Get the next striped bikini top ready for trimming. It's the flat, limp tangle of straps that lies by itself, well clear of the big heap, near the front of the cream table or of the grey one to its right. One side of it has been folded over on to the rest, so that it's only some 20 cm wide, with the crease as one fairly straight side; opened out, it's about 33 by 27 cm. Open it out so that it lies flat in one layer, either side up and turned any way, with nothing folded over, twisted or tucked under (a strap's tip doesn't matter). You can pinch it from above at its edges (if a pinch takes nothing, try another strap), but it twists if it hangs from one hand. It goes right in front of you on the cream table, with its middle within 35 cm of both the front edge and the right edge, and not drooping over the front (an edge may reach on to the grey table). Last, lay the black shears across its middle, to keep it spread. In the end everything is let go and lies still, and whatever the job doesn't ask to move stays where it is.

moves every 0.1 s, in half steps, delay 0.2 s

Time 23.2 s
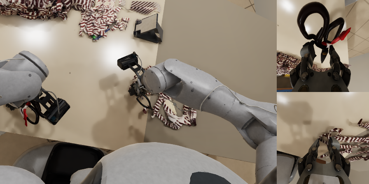C564 R583711298499600501587500550030e646619260 L492696283500600500441500419043e429592257

R434502508
R440500507
R440500505
R434500508
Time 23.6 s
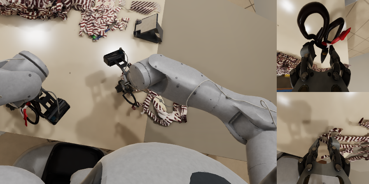C564 R571711300499600501587501550029e637621264 L492696283500600500441500419043e429592257

R440500505
R440500503
R434502508
R442500505
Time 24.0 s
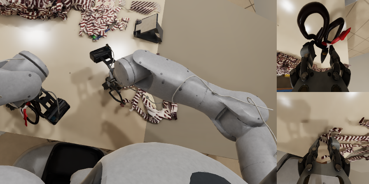C564 R560711302499600501587501550029e626622266 L491696283500600500441500419043e429592257

R440500503
R434502508
R440500503
R442500501
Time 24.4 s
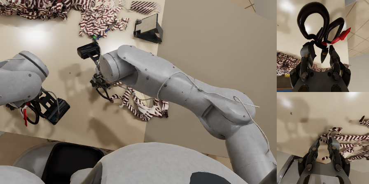C564 R549711304499600501587500550029e616623267 L491696283500600500441500419043e429592257

R440502505
R444500502
R458500499
R480500498498498500518
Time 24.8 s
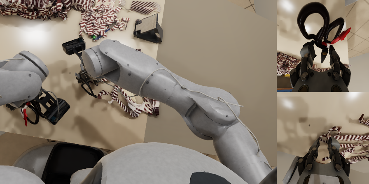C564 R538711306499600501587500550029e604623267 L491696283500600500441500419043e429592257

R492500497498498500518
R498502498498500500516
hold
hold
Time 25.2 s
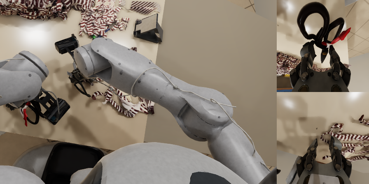C564 R534711306499600501586501550043e598622266 L491696283500600500441500419043e429592257

hold
hold
R500470498
R500438500
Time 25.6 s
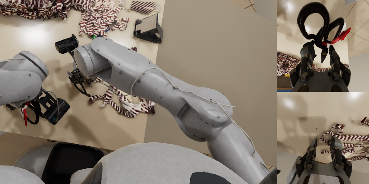C564 R534711306499600500586501550045e598622266 L491696283500600500441500419043e429592257

R530418513
R561418521
R585430524
R591440524
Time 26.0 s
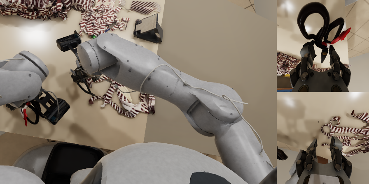C564 R537700305498600499586502551045e605618270 L491696283500600500441500419043e429592257

R589462518502504500500e586456510
R584478516502506500500e577460503
R578486515504506498500
R576488513502506498494
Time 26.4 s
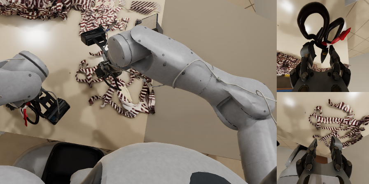C564 R552690307498600499587503550045e622611272 L491696283500600500441500419043e429592257

R578490511502506500494
R576490511502504500495
R576490511502504500495e557470487
R578490511500506500500e555466486
